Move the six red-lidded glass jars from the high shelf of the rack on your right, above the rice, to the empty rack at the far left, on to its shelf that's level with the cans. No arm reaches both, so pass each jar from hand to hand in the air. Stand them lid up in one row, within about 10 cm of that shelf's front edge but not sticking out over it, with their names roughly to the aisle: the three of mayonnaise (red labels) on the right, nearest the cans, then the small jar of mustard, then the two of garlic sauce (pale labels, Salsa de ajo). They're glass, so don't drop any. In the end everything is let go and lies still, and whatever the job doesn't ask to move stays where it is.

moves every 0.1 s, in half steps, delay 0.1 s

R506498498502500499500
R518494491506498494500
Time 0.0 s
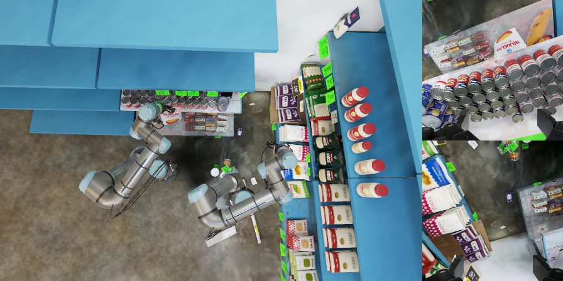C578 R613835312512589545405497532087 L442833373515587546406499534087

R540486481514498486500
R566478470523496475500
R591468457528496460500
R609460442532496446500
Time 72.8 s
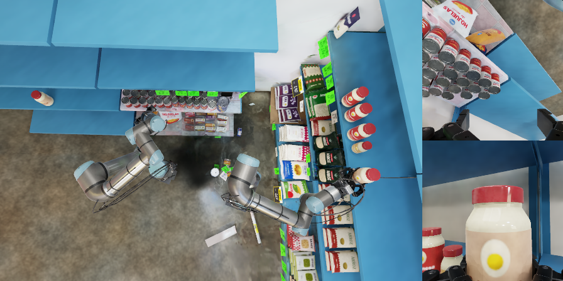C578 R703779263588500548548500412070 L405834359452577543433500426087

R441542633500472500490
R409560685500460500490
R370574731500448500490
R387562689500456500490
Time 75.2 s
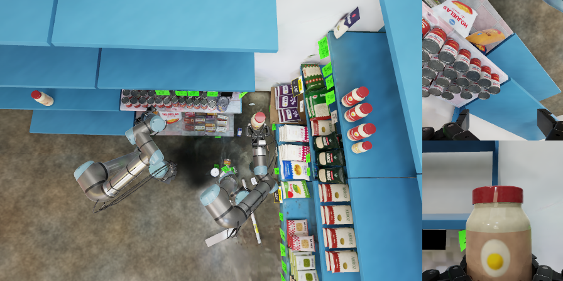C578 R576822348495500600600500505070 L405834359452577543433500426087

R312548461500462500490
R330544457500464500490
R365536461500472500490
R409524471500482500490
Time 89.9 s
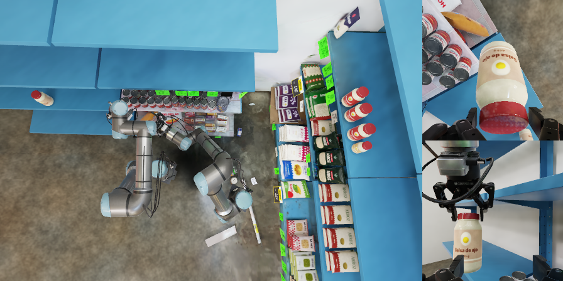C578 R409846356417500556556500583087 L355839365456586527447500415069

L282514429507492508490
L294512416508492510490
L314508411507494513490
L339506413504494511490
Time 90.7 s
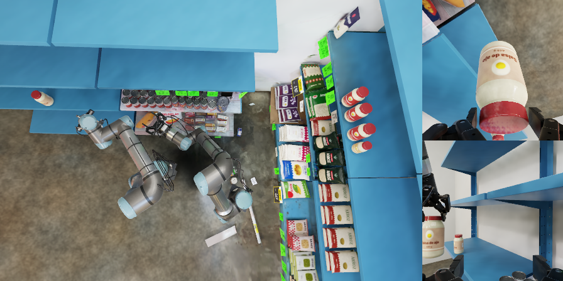C578 R409846356417500556556500583087 L315841348449581528452500412069

L481502488
L490502495
L495502498
hold
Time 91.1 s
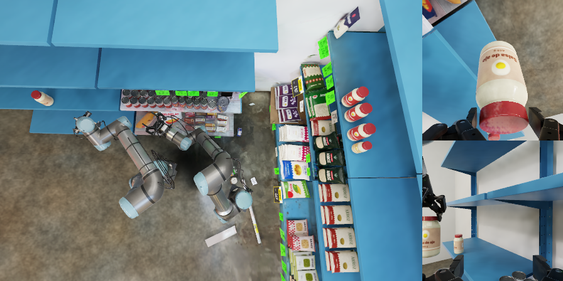C578 R409846356417500556556500583087 L313841347448581528452500412069

hold
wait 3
L498498505500502500490
L491498516497506499490
L476496534494514496490
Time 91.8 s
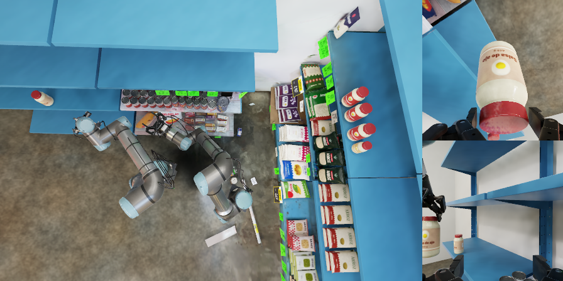C578 R409846356417500556556500583087 L312842347448581528452500412069

L459494557491524493490
L438494577488534491490
L418500597488544489490
L393508612487554488490
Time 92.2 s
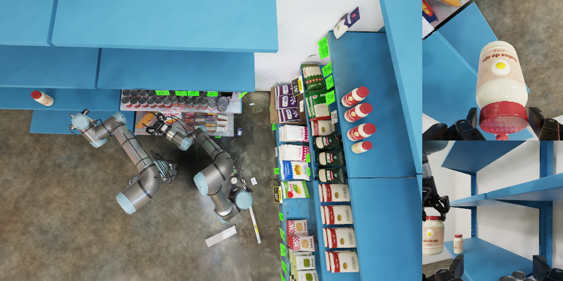C578 R409846356417500556556500583087 L308841353453583530444498417069

L372518622489560487490
L350532628493566487490
L332548625498572488490
L315564619503574490490
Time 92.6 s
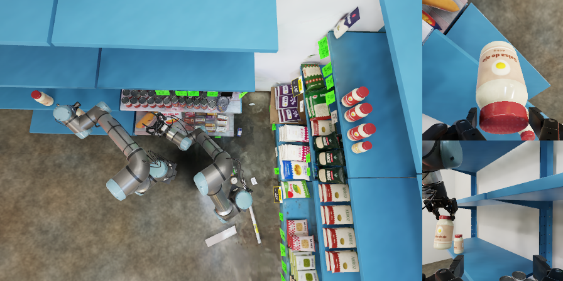C578 R409846356417500556556500583087 L294843367465587536426498433069

L305580608508576493490
L297594591513574495490
L296606572517572500490
L302614553522568503490
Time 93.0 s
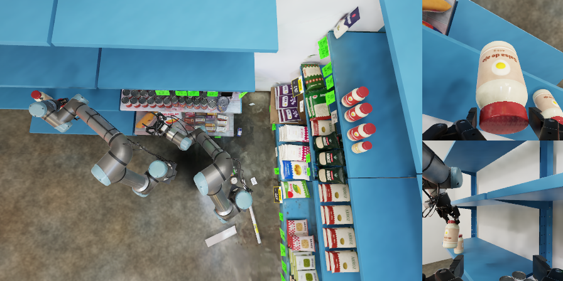C578 R409846356417500556556500583087 L271852381482587546409502459069

L312618533524564506490
L328616517526558508490
L346610504526550508490
L370598493524542508490
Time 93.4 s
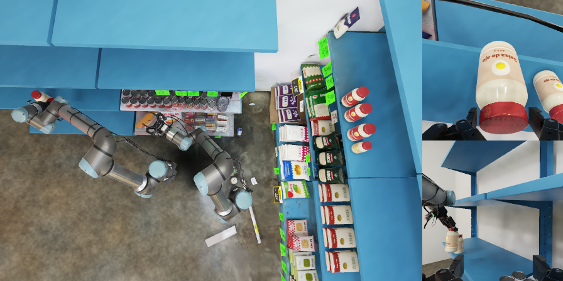C578 R409846356417500556556500583087 L246868387496581558401503488069

L397582490520532508490
L426560488515522507490
L452538491510514505490
L475522494507508502490
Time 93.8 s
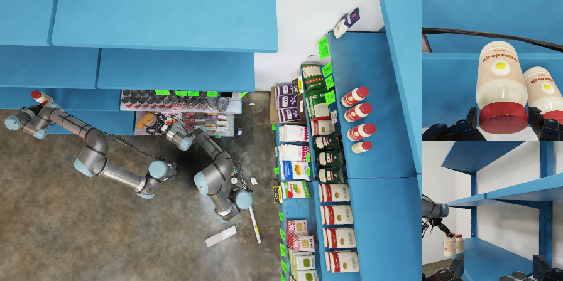C578 R409846356417500556556500583087 L234877386501576565400501501069

L486510496
L493504498
hold
hold
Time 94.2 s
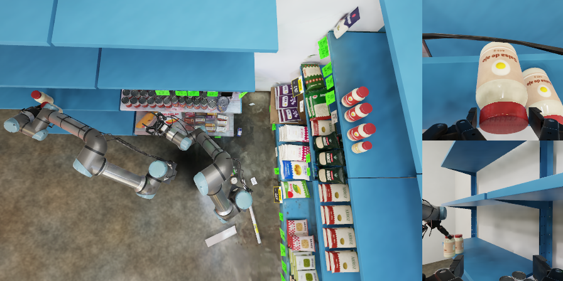C578 R409846356417500556556500583087 L233879385502575566400500503069

hold
hold
hold
hold
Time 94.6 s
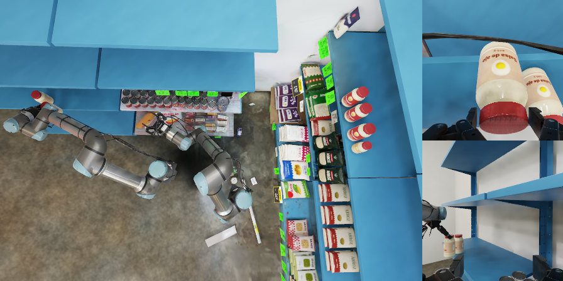C578 R409846356417500556556500583087 L233878385502575566400500503069

R513492506
R549470523500506500500
R607436545500512500500
R675400563500520500500
R744368572500528500500
R707390556500524500500
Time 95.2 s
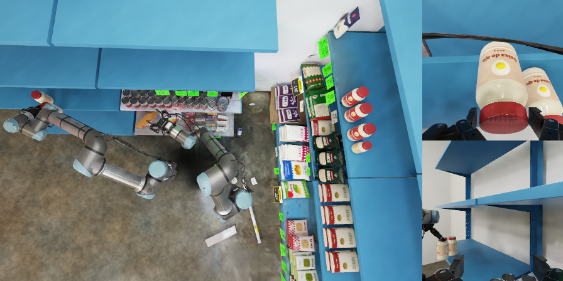C578 R420839361420500559559500580087 L233878385502575566400500503069

R750378545500530500500
R685412525500522500500
R734400512500530500500
R772392490500536500500
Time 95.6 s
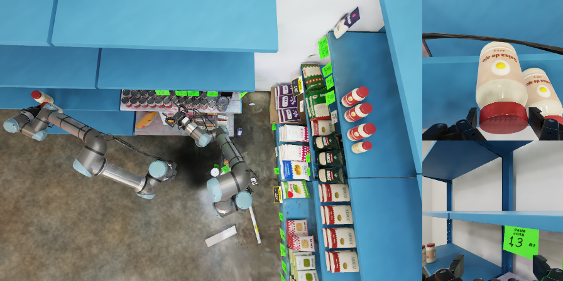C578 R450823368428500569569500572087 L233879385502575566400501503069

R727414487500530500500
R754414463500534500500
R759424435500538500500
R706444441500530500500
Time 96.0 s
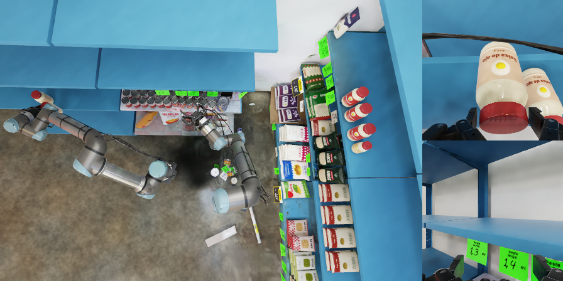C578 R481812365438500579579500562087 L233879385502575566400500503069

R710456421500534500500
R697470409500536500500
R688484397500536500500
R667496396500536500500
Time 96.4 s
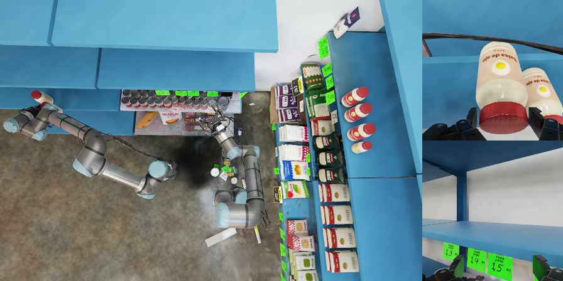C578 R507806356450500587587499550087 L233879385502575566400500503069

R633506408498530501500
R594510430498524501500
R559510456498516501500
R533508473498508501500
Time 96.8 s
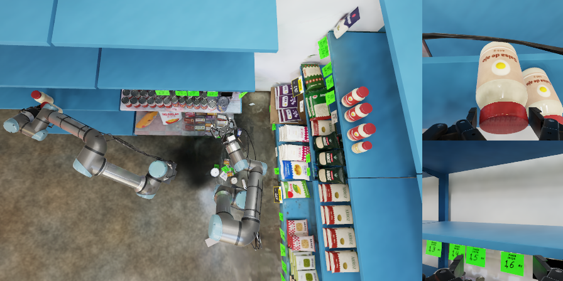C578 R522806345461500592592500539087 L233879385502575566400500503069

R517506488
R509504495
R504504499
hold
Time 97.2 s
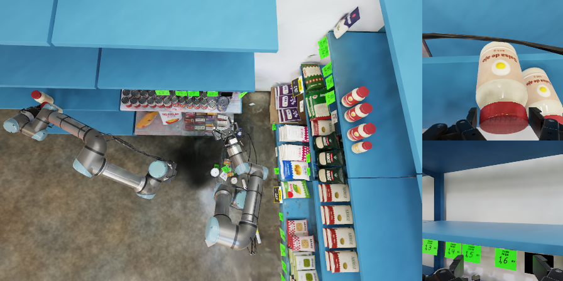C578 R524806344463500593593500537087 L233879385502575566400500503069

hold
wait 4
R508500504500502500500
R531498516500508500500
R569494533502516499500
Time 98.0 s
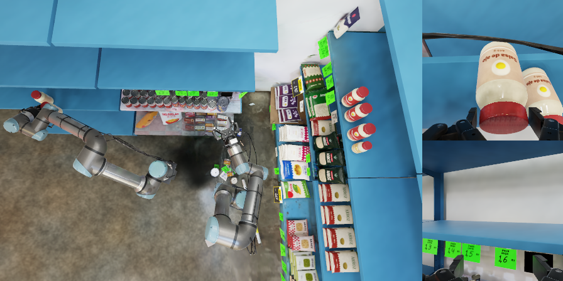C578 R525807344463500593593500537087 L233879385502575566400500503069

R619490553502526499500
R673484568502536499500
R727480576502546499500
R777478574500554500500
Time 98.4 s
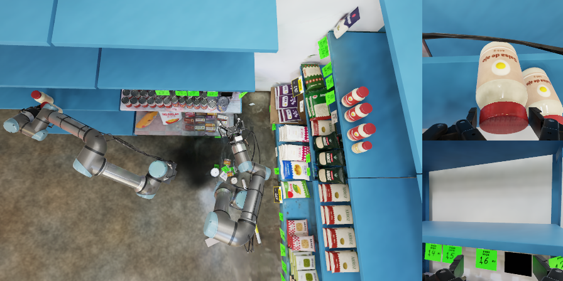C578 R540806351474500597597500526087 L233879385502575566400500503069

R728482555500544500500
R761482541500550500500
R798482521500556500500
R744484511499544498500
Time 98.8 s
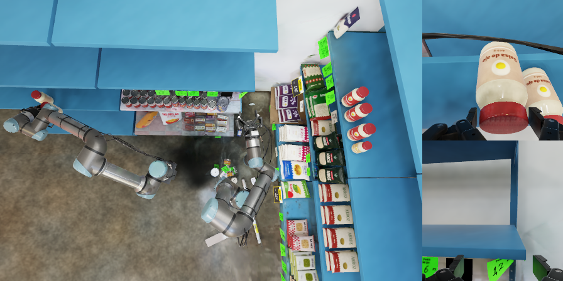C578 R567804357492500600600500508087 L233879385502575566400500503069

R790484490499552498500
R715486485499538498500
R766486460501548497500
R702488464502536499500
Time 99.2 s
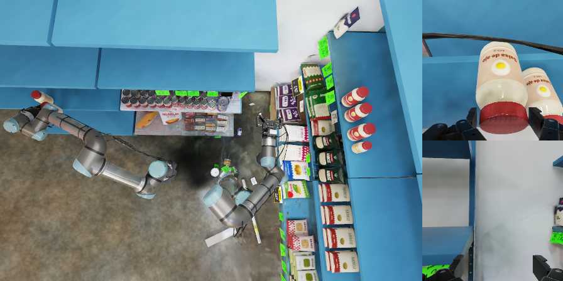C578 R599803357512501599599500488087 L233878385502575566400500503069

R759486433502548499500
R698488442500536500500
R749486407500548500500
R691490423500536500500
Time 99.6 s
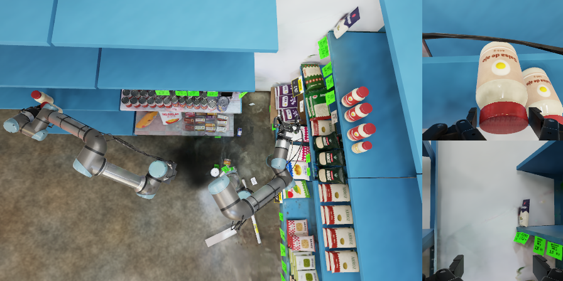C578 R630801351531500595595500469087 L233878385502575566400500503069

R737490384500546500500
R765488344499552498500
R717490365499544498500
R733490330499548498500
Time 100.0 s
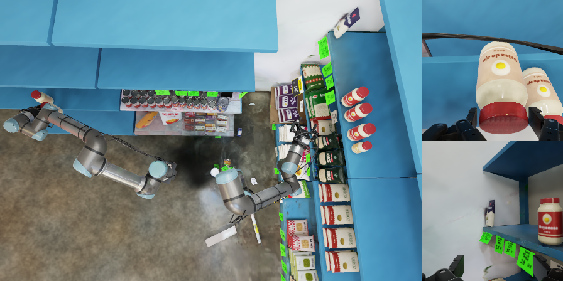C578 R655801339547501588588500453087 L233878385502575566400500503069

R666492371499536498500
R679492341499540498500
R679492317499544498500
R642492350499534498500
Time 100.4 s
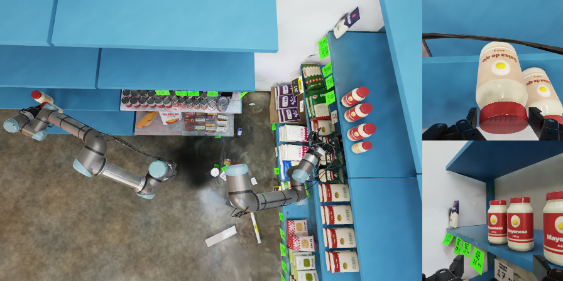C578 R679800321562501579579500438087 L233878385502575566400500503069

R639492336499536498500
R624492341500534500500
R610494350500530500500
R584494377500524500500
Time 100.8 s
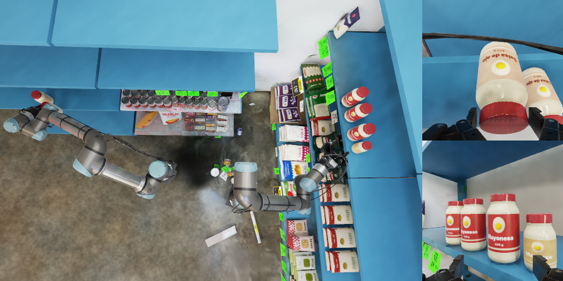C578 R698799299574501567567500426087 L233878385502575566400500503069

R556496414500516500500
R532496448499510498500
R516496473
R508498487
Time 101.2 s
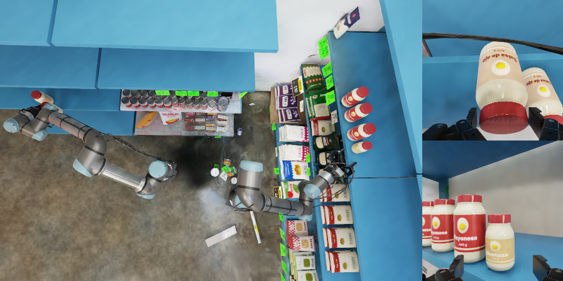C578 R704799290578501562562500422087 L233878385502575566400500503069

R504496494
R503496497
hold
hold
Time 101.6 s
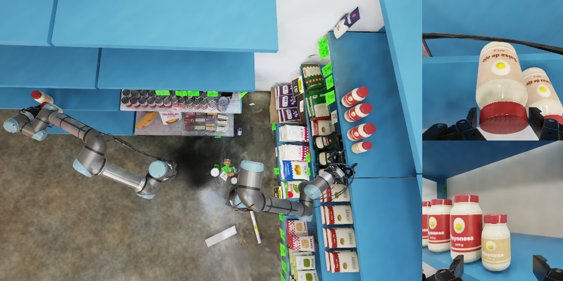C578 R705799289579500562562499421087 L233878385502575566400500503069

hold
hold
hold
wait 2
R507502508501500502480 L502502512
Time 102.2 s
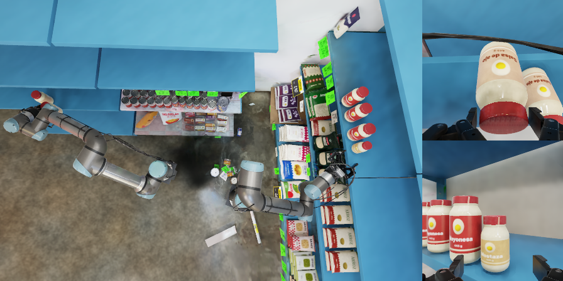C578 R705799288579500562562499421087 L233878385502575566400500503069

R516502515501500502480 L502502523
R524502521501500502480 L502504535
R530500525 L500506542
R535500528502500499489 L500508547
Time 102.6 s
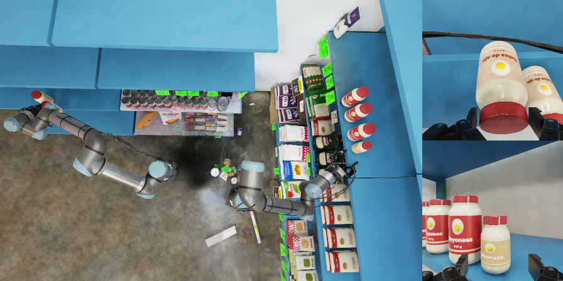C578 R707799290579501562562499421067 L233879388502575566400500503069

R536500530 L500508549
R536500530 L500508549
R536500530 L501508551
R538500529 L501506551
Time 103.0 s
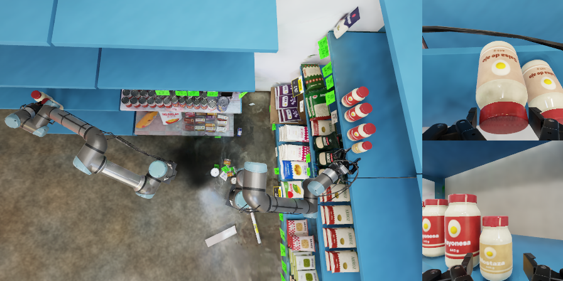C578 R711799294579500561561500421067 L233879393502575566400500503069

R539500531 L501506551
R539500531 L501506551
R539500531 L501506551
R537500532 L500508549
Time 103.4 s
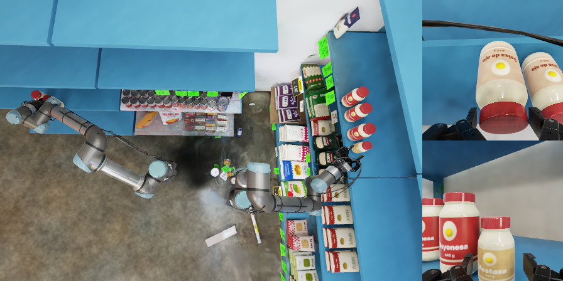C578 R716799297579500561561500421067 L233880399502575566400500503069

R536500530 L500508549
R536500530 L500510549
R535500528 L502510546
R532500525 L501514538
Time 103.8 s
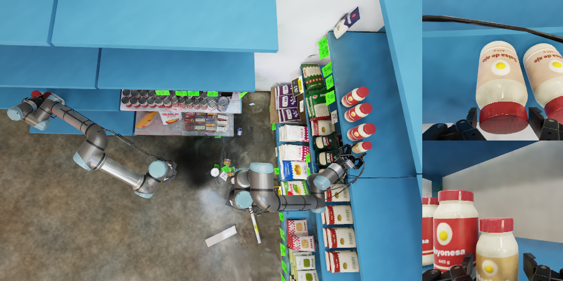C578 R720799301579500561561500421067 L233881405502575566400500503069

R530500523 L502518529
R521500516500500500460 L501520521
R515500512500500500460 L500522513
R508500506500500500460 L501516508
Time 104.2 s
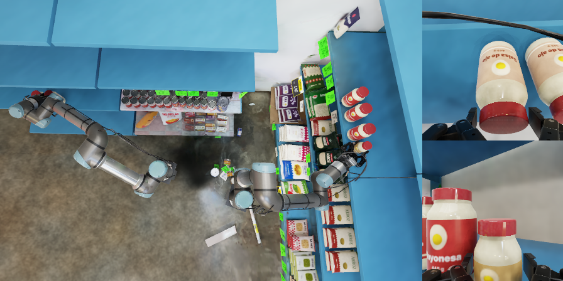C578 R723799303579500561561500421067 L233882408502575566400500503069

R503502503 L499512504
R503502501501500502460 L501510502500500500514
R501502502501500502460 L501508502500500500511
R501502502501500502460 L501506502500500500511
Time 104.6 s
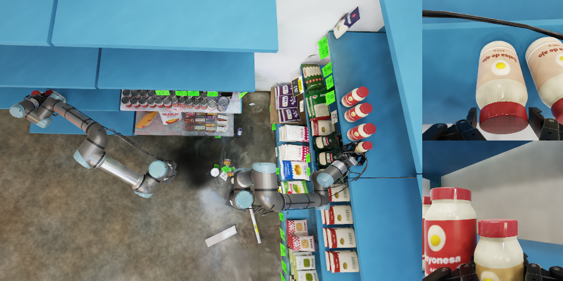C578 R724799304579500561561500421051 L233883409502575566400500503069

R500502500500500500460 L501506502500500500511
L501504502500500500510
L502506499
L502504499
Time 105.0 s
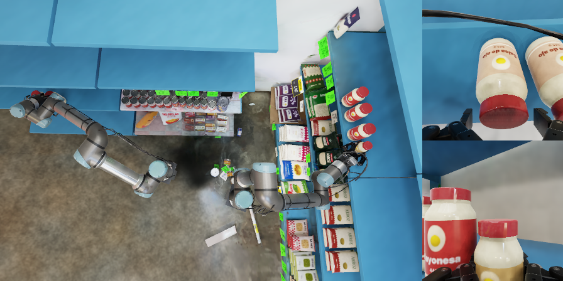C578 R724799304579500561561500421051 L233883409502575566400500503080

hold
hold
hold
hold
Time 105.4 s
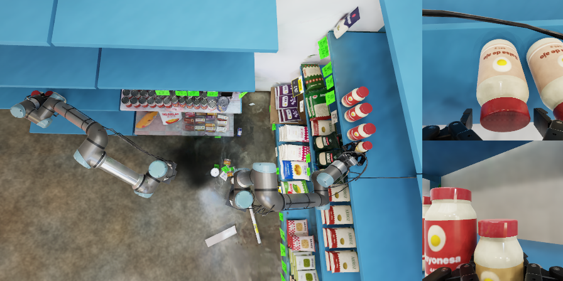C578 R724799304579499562562499421051 L233884409502575566400500503080

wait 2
R497492497
R494484496
R487480488 L500490494
R479478482 L500484487
R471474478 L499478479
R468476475 L497474473
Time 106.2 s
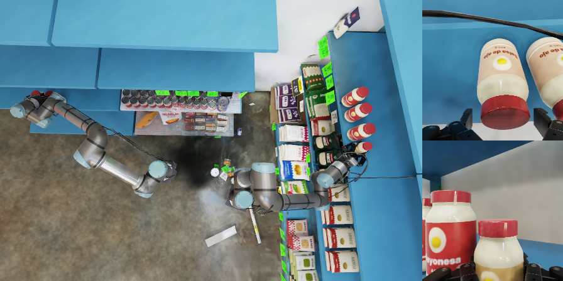C578 R723797302579500562562500421051 L233883408502575566400500503080

R466476476 L498472471
R465476474 L498470471
R465476474 L499470468
R465474474 L499472466
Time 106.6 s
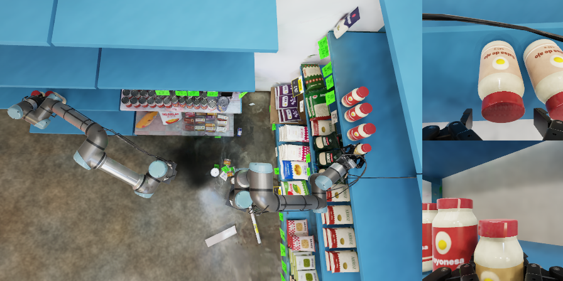C578 R719795299579500562562500421051 L233879405502575566400500503080

R466472476 L500474464
R466470476 L499476462
R466470476 L500478460
R467470478 L500478460
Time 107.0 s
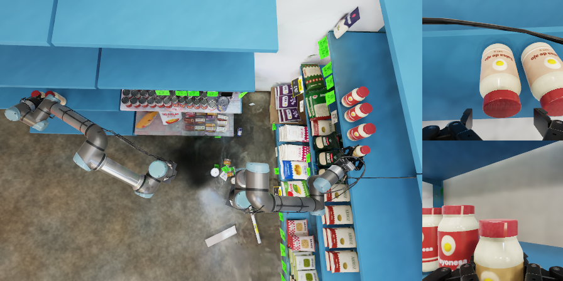C578 R715793296579500562562500421051 L233876401502575566400500503080

R469468477 L500478460500500500507
R469468477 L499478460500500500507
R469468477 L499478460500500500507
R469468477 L499480460500500500507
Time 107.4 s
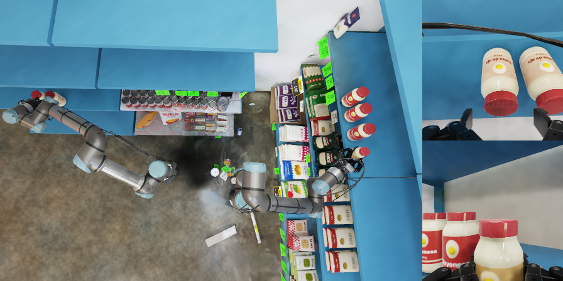C578 R711789293579500562562500421051 L233873396502575566400500503085

R471472478 L500486470
R474474482 L501490478
R478478485 L500496487
R481480488 L500498494
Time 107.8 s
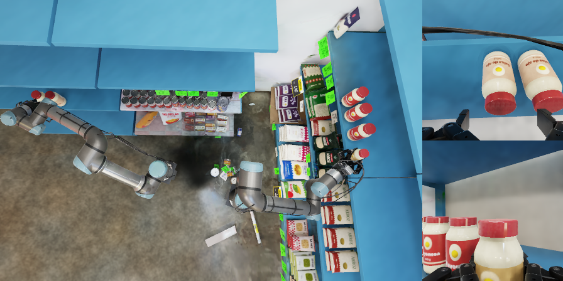C578 R708787291579500562562500421051 L233871393502575566400499503087

R481482490
R484482491
R484484491
R487486492
